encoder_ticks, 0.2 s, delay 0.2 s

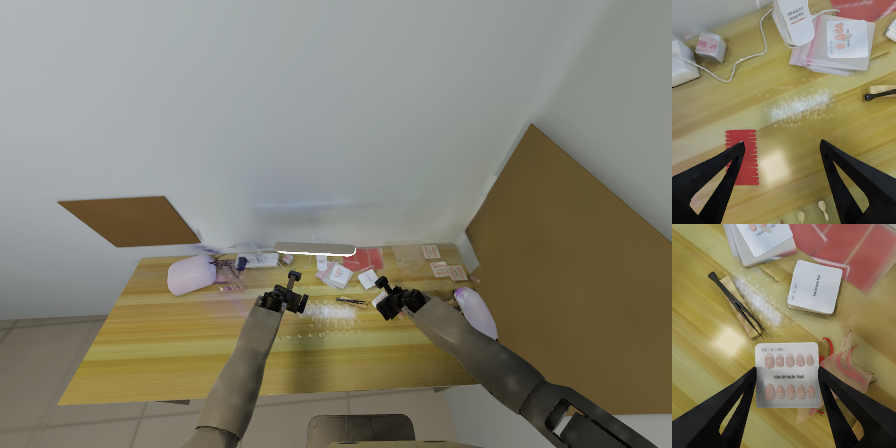R joints -11 -27 44 75 -22 -39 8, 520 -104 59, 37 30 -88, 62 -79 -1, 72. L joints -1 18 -12 -78 -1 41 19, 544 250 81, 47 -17 -86, -38 -93 -2, 88. Torso joints -65. Base. Camera 161 61 978, 64 2 -77, -1 -100 -4
1919,1744,2554,2902,1792,1610,2134,72,2037,2251,1917,1164,2041,2517,2261,88,-65,0,0,2048

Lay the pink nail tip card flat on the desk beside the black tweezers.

1936,1785,2565,2912,1798,1593,2089,60,2037,2251,1917,1164,2041,2517,2261,90,-65,0,0,2048
